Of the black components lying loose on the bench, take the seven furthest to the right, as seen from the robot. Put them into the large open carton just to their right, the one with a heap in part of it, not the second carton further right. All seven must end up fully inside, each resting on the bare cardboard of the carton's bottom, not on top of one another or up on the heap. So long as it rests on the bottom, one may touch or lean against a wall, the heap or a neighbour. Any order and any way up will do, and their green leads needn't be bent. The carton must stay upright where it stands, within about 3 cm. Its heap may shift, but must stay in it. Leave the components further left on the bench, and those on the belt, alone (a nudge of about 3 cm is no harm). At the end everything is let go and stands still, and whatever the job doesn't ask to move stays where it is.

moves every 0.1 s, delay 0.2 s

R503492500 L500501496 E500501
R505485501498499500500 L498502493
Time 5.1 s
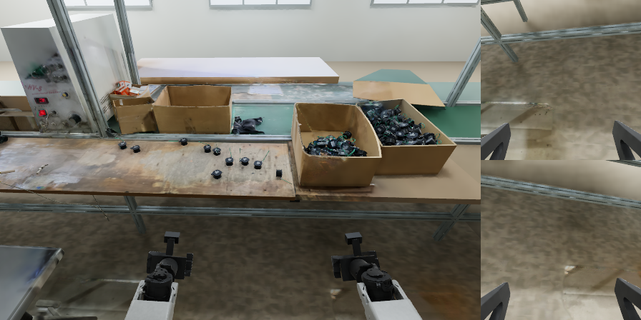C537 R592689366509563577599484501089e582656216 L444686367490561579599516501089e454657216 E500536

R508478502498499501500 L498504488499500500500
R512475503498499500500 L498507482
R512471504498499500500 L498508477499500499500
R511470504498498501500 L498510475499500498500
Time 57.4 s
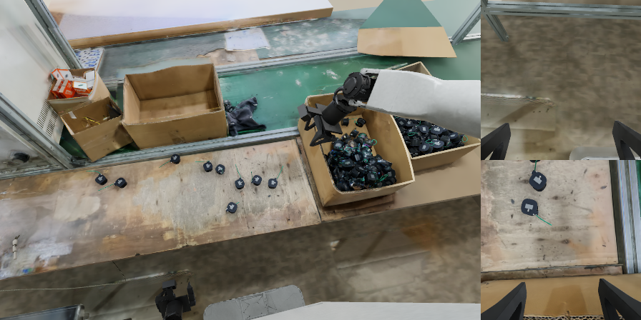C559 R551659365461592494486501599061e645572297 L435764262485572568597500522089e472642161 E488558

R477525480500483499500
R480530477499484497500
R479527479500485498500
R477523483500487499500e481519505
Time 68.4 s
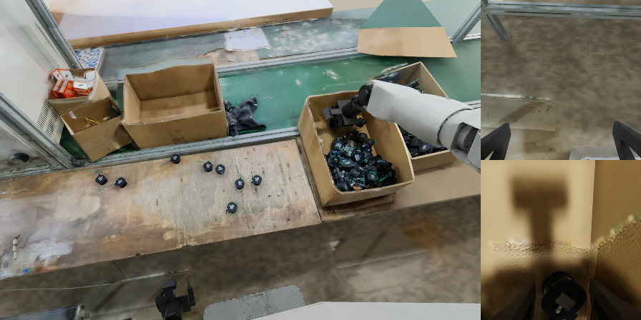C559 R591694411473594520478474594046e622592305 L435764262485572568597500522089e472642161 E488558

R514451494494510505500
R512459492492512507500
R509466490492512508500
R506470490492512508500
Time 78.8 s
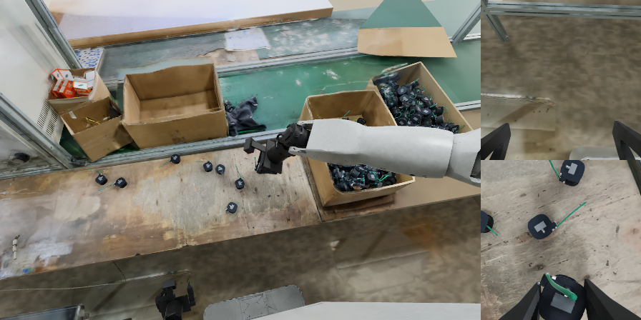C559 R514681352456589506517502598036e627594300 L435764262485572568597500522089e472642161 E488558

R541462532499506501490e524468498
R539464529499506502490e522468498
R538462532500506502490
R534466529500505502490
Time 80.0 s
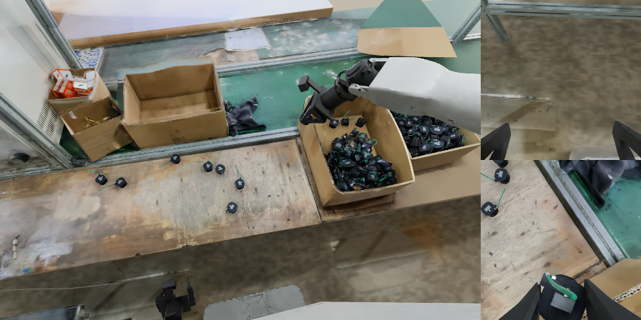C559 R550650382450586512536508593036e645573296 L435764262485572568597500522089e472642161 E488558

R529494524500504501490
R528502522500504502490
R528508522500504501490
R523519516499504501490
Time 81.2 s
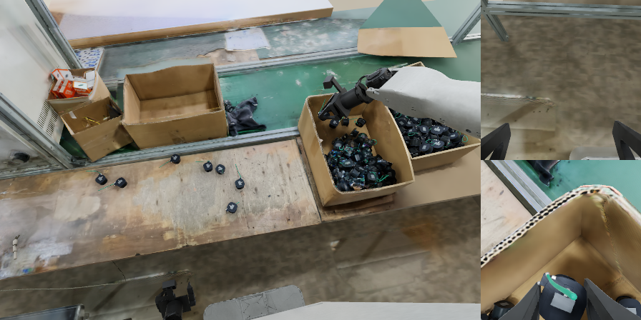C559 R571669400447583519550513586036e640579298 L435764262485572568597500522089e472642161 E488558

R501539498498502501490
R500536499
R499534498
R498527497
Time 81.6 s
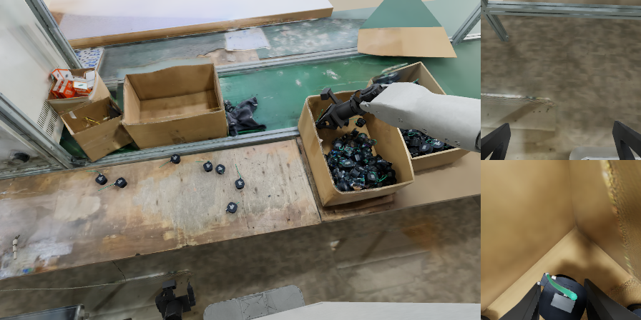C559 R573683401447582520553514584036e634586300 L435764262485572568597500522089e472642161 E488558

R498522497
R499516497
R500513498
R500507498500500500514
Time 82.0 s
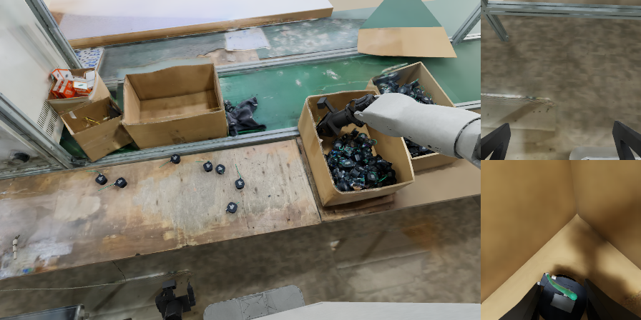C559 R573693400447582520553514584036e629592301 L435764262485572568597500522089e472642161 E488558

R499503497500500500509
R500501498500500500508
R500501498
R500501498
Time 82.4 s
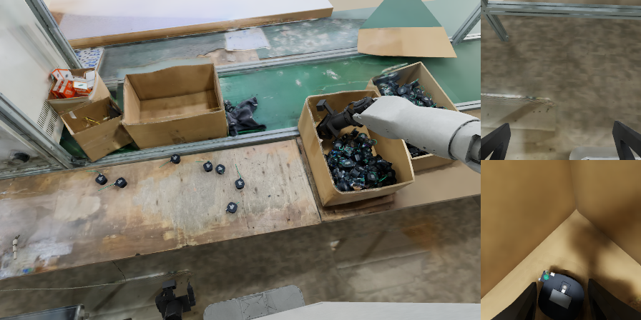C559 R573695400446582520553514584043e627593301 L435764262485572568597500522089e472642161 E488558

R500502497
R501490499
R502477500
R507461501500502499500
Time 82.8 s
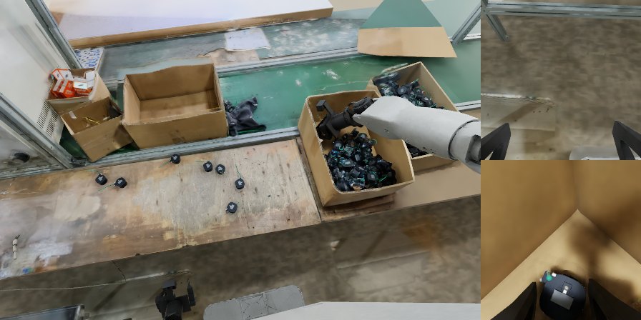C559 R572696400446582520553515584044e628592300 L435764262485572568597500522089e472642161 E488558

R513448505501503498500
R524448501502507496500
R522468500503507496500
R526472491502508496500
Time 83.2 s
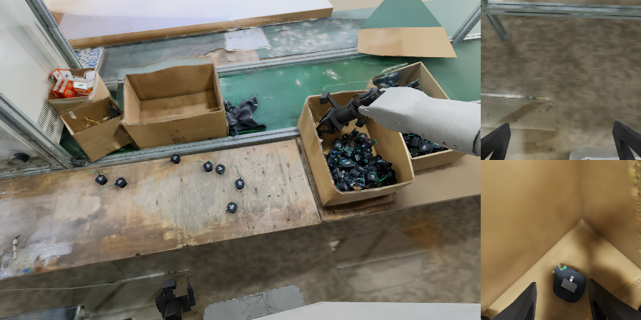C559 R574682399448583521555514582044e636586298 L435764262485572568597500522089e472642161 E488558

R528467487501512493500
R526454485501515493500
R527448493502514493500
R521449495501511494500
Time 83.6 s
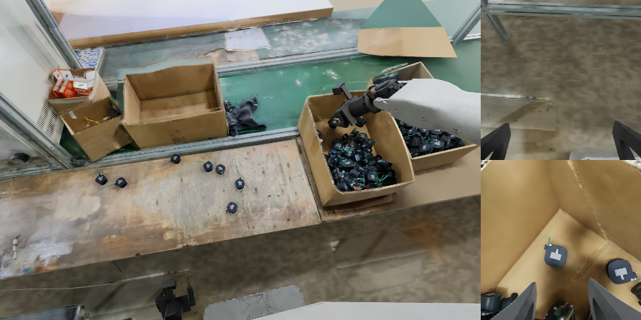C559 R582669396459586531568507573044e648578291 L435764262485572568597500522089e472642161 E488558

R511470497500505497500
R501489498
R499500499
R499502498
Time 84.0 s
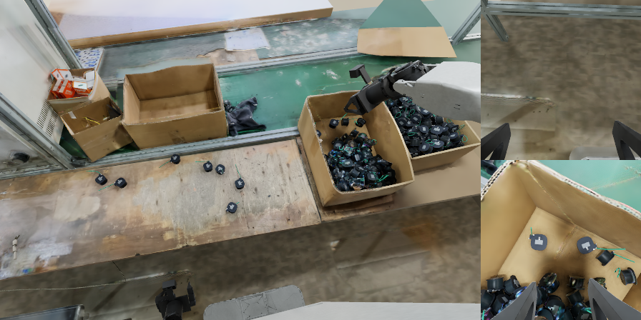C559 R590653396469587537577501563044e656571285 L435764262485572568597500522089e472642161 E488558

hold
hold
hold
R490499495500500500517
R480499490500500500517
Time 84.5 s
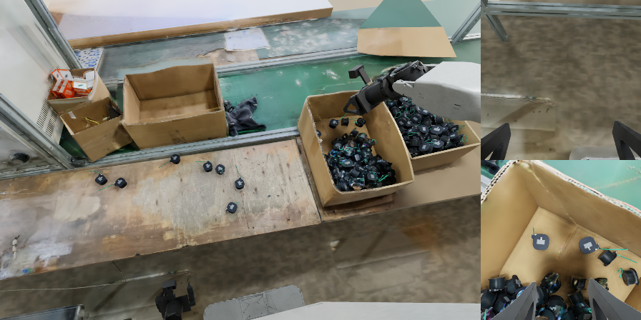C559 R590653395468587537577501564044e656571285 L435764262485572568597500522089e472642161 E488558

R469500483500500500509
R465499481
R465499481
R466500481499500500500
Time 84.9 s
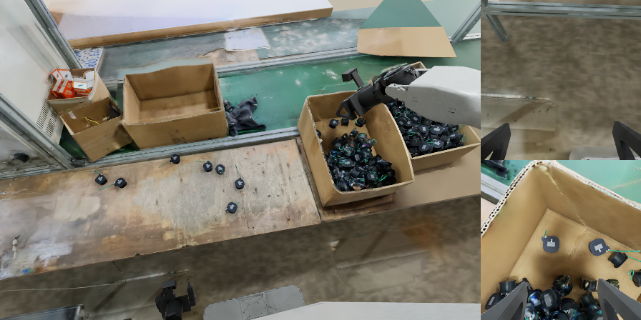C559 R582654392470587538578500563059e655572285 L435764262485572568597500522089e472642161 E488558

R467500481e496497507
R466500481498500501500e495495509
R465494485
R464488490
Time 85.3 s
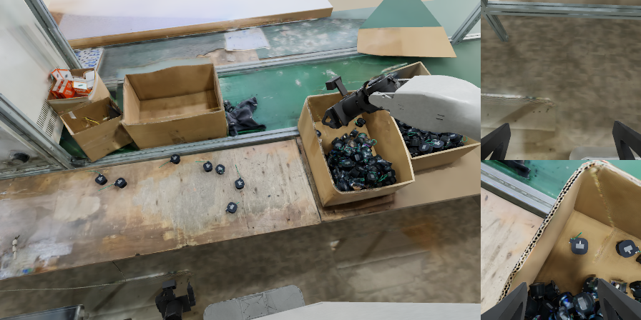C559 R570656383471589536578501562059e654573286 L435764262485572568597500522089e472642161 E488558

R464492486501500500500
R465498482
R465504480499500500500
R466507480e488501513
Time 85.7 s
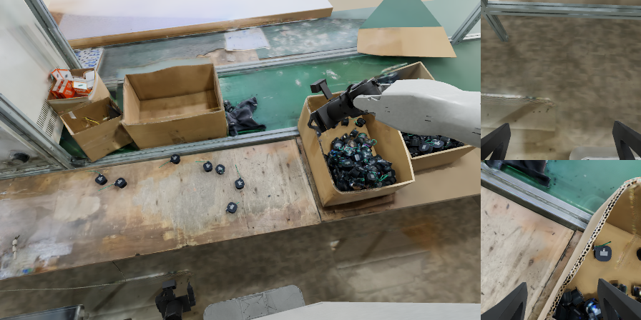C559 R557653379471588538579500561059e651574289 L435764262485572568597500522089e472642161 E488558

R467510481499500501500e487501514
R467506486
R466503491501501501500
R467511486
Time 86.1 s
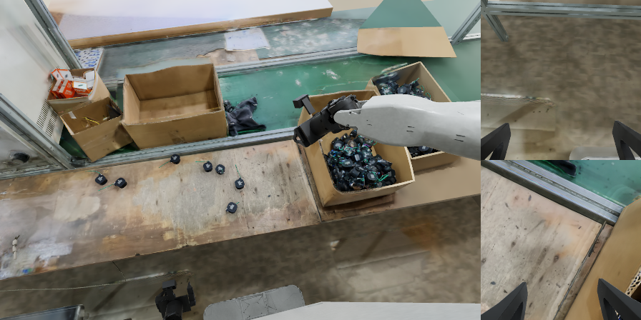C559 R545659370472589536579501561059e646577293 L435764262485572568597500522089e472642161 E488558

R466516482
R468517480499500500500
R469516481
R467515482499501501500
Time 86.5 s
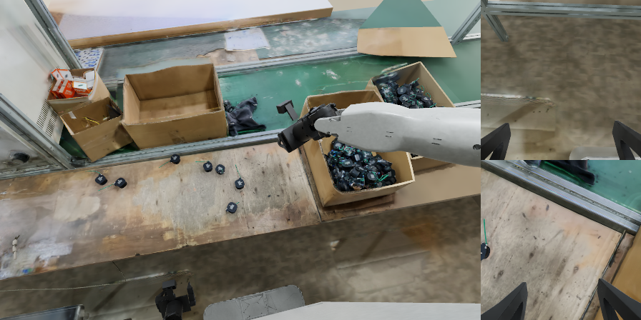C559 R533662366472589537580500560059e640582297 L435764262485572568597500522089e472642161 E488558

R468515483
R468516482
R470516483
R470516483499501500500
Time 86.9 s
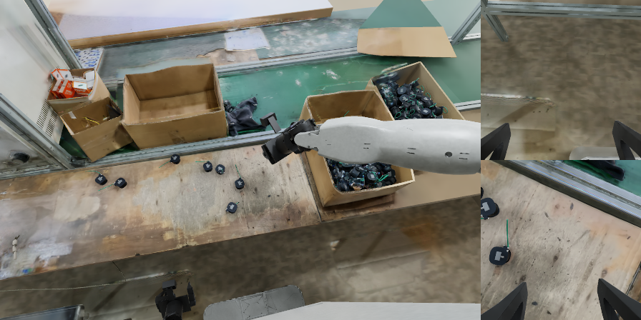C559 R521668359472589537581501559059e632588300 L435764262485572568597500522089e472642161 E488558

R469517483
R469517483
R472516484
R482510490
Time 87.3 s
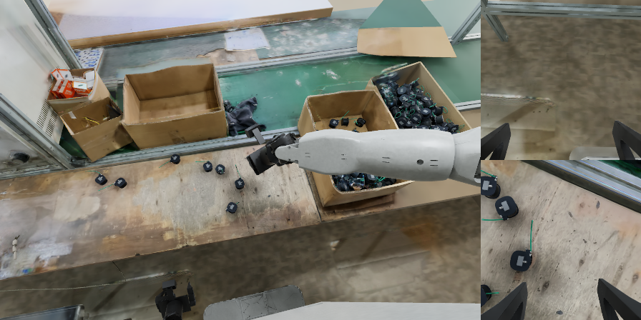C559 R510675353473589537582501558059e624594302 L435764262485572568597500522089e472642161 E488558

R486508493
R489508495e489512497
R490509496e490512496
R490509493
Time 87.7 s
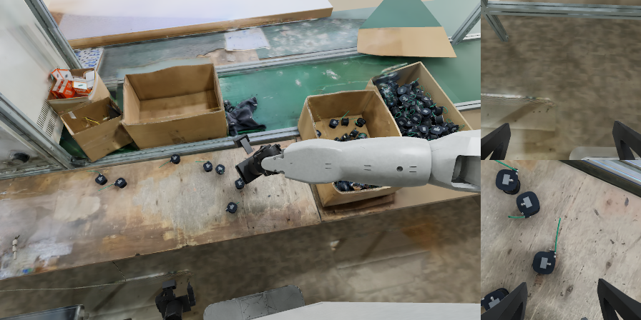C559 R502680348473589536581501558059e618599303 L435764262485572568597500522089e472642161 E488558

R492507493
R494504497
R496503499
R495504498
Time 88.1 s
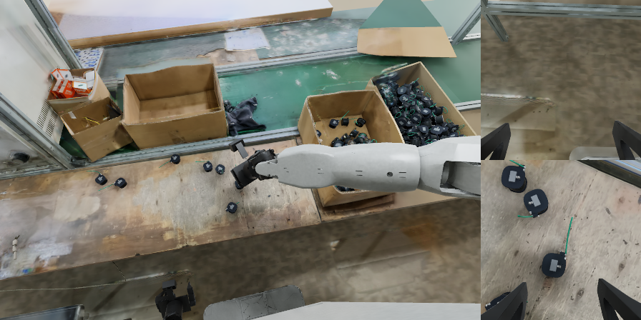C559 R499683346472589536581502558059e614603302 L435764262485572568597500522089e472642161 E488558

R495504497
R495503497
R498501499
hold
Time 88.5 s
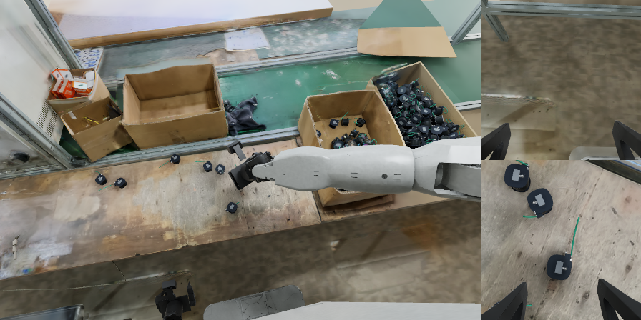C559 R497685345472589536581502558059e613604302 L435764262485572568597500522089e472642161 E488558

R501499502
R501499502
R501499502
hold
hold
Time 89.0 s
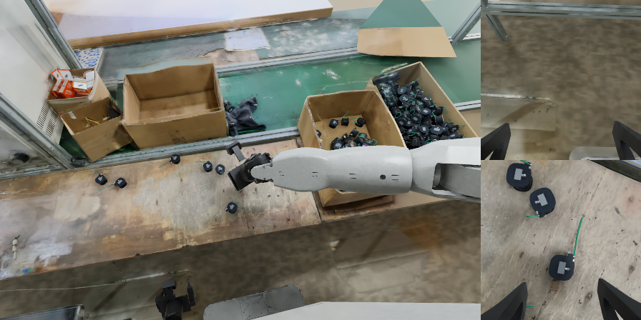C559 R496685345472589536581502558059e612605302 L435764262485572568597500522089e472642161 E488558

hold
R499509502
R497519505
R496529504
R495532500
R496529498499500499500
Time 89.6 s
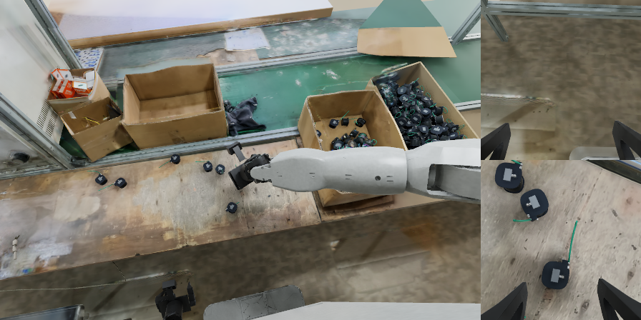C559 R497690348473589537582500557059e610606301 L435764262485572568597500522089e472642161 E488558

R497526498e489516490
R497519499e492514489
R499518495
R500515494
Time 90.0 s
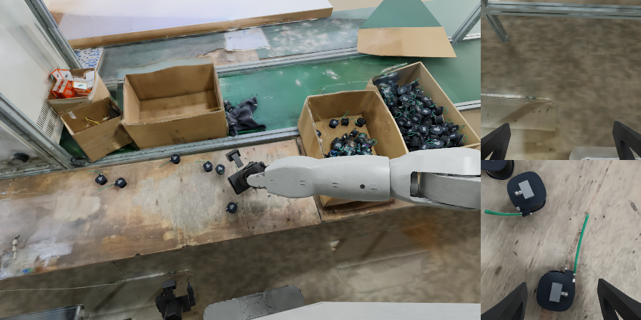C559 R495701349474589538582500557059e606611299 L435764262485572568597500522089e472642161 E488558

R499509499
R498503499500500501460
R498499499500500501460
R498499499500500500460
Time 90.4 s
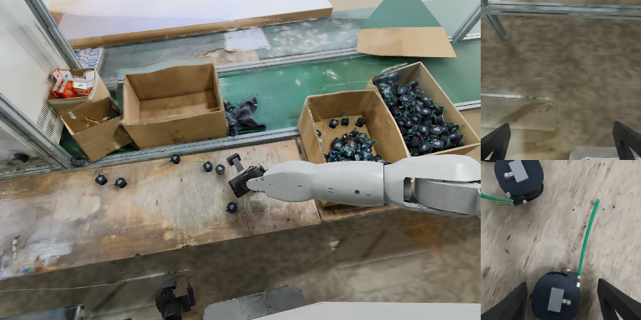C559 R496706348475589537582500557052e604613298 L435764262485572568597500522089e472642161 E488558

R499499499500500500466
R498498498499500500466
R499498498499500500466
R499489499
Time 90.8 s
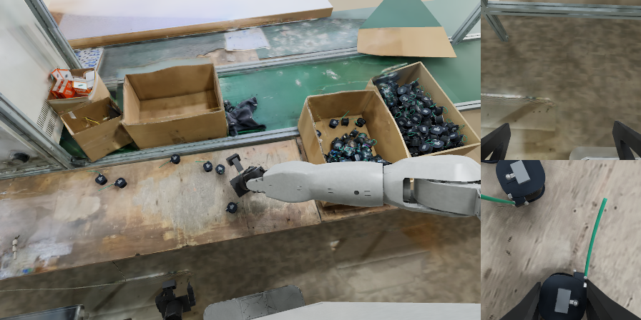C559 R496707348474589537582500557035e604613297 L435764262485572568597500522089e472642161 E488558

R499480499
R498464499
R501453504
R501449507
R501451506
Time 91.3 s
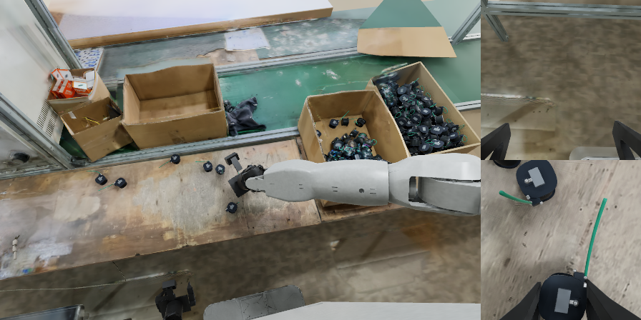C559 R495699345474590535582501557035e606612298 L435764262485572568597500522089e472642161 E488558

R501471503
R501489501
R503499501
R502500499
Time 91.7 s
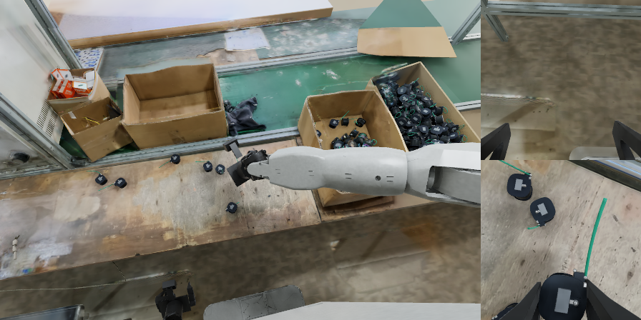C559 R494684348473589537582501557035e610607300 L435764262485572568597500522089e472642161 E488558

hold
hold
hold
hold
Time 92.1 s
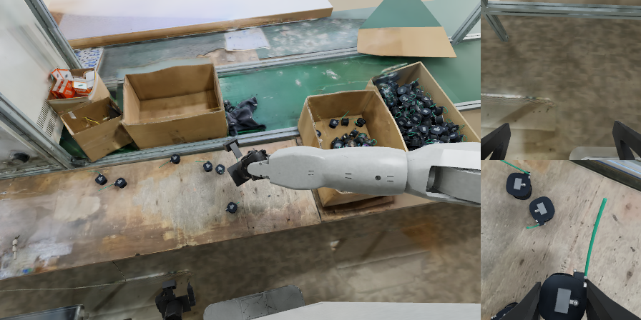C559 R495684347474589537582501557035e611607301 L435764262485572568597500522089e472642161 E488558

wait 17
R507490504
R514482508
R526469515
R532459523502502500490
R537454525502502500490
R538456524501502500490e532461505
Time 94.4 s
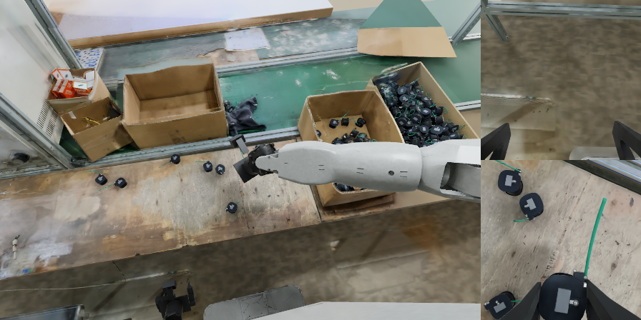C559 R501678349474590535582501557035e616602301 L435764262485572568597500522089e472642161 E488558

R538459522e531460504
R537457524502502500490
R534462524502502500490
R530472519
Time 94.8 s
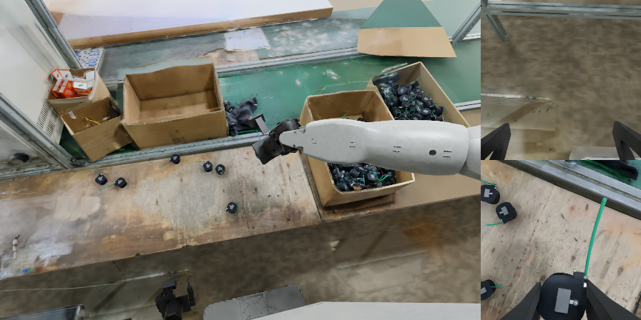C559 R516663357475590536583501555035e628590302 L435764262485572568597500522089e472642161 E488558

R528481515500501500490e519473498
R527482514e517472499
R529480519502502500490
R531479525503503501490
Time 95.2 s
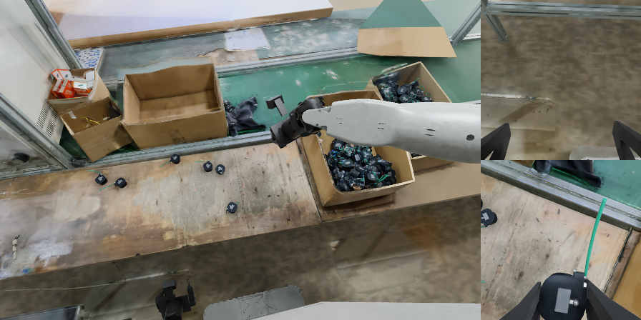C559 R527654363476590536584501554035e637581300 L435764262485572568597500522089e472642161 E488558

R532488521
R533494518
R535496519e513484493
R534496519501502499490e512485494
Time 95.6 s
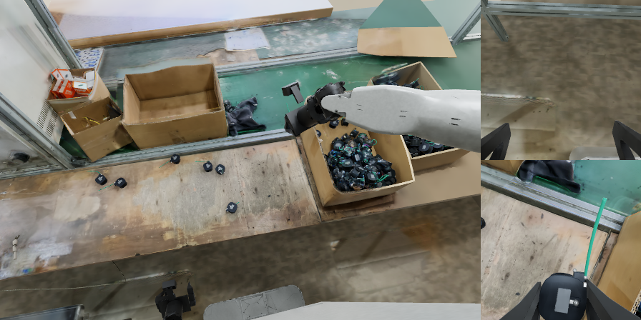C559 R538649371475589537585502553035e643575297 L435764262485572568597500522089e472642161 E488558

R533493522502503499490
R532493522
R532496520
R534498520
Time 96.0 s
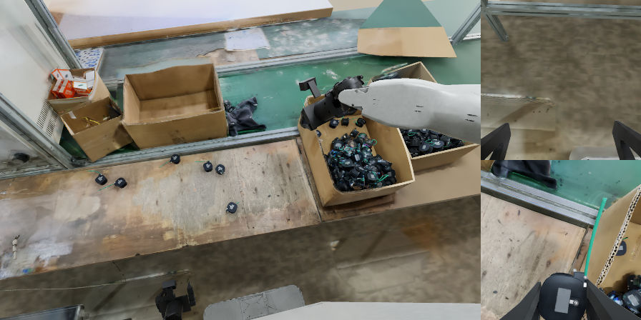C559 R551649377476590538586501551035e648571294 L435764262485572568597500522089e472642161 E488558

R534501520501502500490
R533503519
R531508517500502499490
R530511517
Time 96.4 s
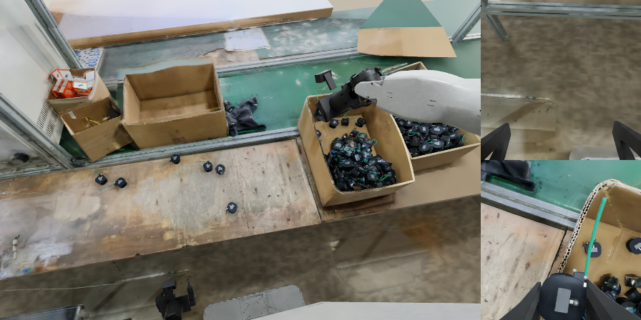C559 R563650384476589538586502551035e651569292 L435764262485572568597500522089e472642161 E488558

R527516516
R524520514501501500490
R522524513
R520527511500501500490
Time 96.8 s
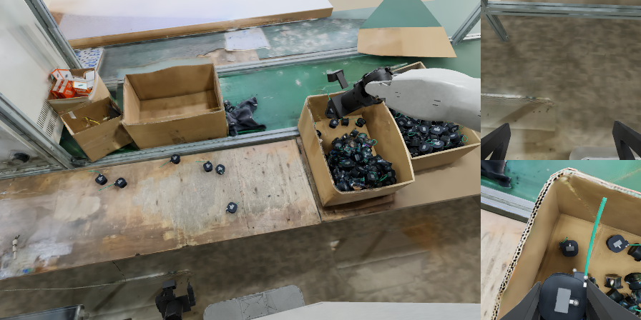C559 R574655391477589538587501549035e651569291 L435764262485572568597500522089e472642161 E488558

R517528510500501500490
R515528510
R515528510501501499490e492516501
R516528510e491518501
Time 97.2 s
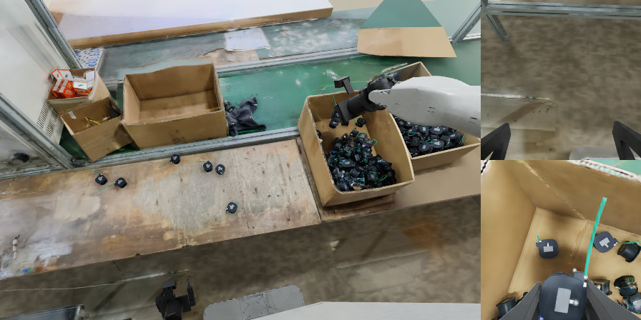C559 R583666395477589539588501548035e650572291 L435764262485572568597500522089e472642161 E488558

R515532507
R517535505
R515532508500501500490
R513530509
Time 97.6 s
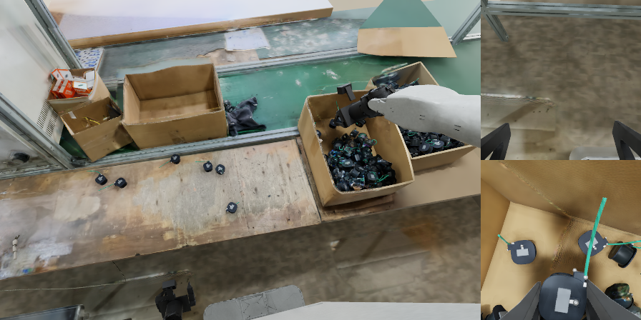C559 R590677399478589540588501547035e647578292 L435764262485572568597500522089e472642161 E488558

R509528508
R507526506e486519502
R503522504e488518501
R502522500
